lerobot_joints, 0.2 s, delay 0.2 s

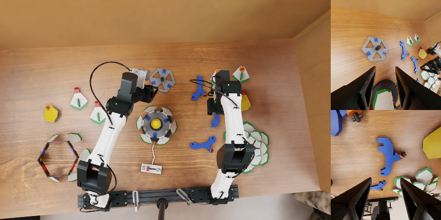R joints -3 132 113 -87 5 1, 380 -284 79, -25 -7 -97, -5 -100 8, 59. L joints -20 121 99 -32 25 -14, 490 12 141, 39 -56 -74, -32 -83 46, 41. Camera 271 -28 1115, 12 -2 -99, -4 -100 1
{"right_j1.pos": -2.6, "right_j2.pos": 131.5, "right_j3.pos": 113.2, "right_j4.pos": -87.4, "right_j5.pos": 5.1, "right_j6.pos": 1.0, "right_grip.pos": 61, "left_j1.pos": -19.8, "left_j2.pos": 120.5, "left_j3.pos": 98.9, "left_j4.pos": -31.9, "left_j5.pos": 24.6, "left_j6.pos": -14.4, "left_grip.pos": 42}

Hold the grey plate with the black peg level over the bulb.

{"right_j1.pos": -2.4, "right_j2.pos": 131.4, "right_j3.pos": 113.6, "right_j4.pos": -87.3, "right_j5.pos": 6.6, "right_j6.pos": 1.0, "right_grip.pos": 62, "left_j1.pos": -21.2, "left_j2.pos": 125.7, "left_j3.pos": 90.4, "left_j4.pos": -10.8, "left_j5.pos": 18.5, "left_j6.pos": 8.3, "left_grip.pos": 41}
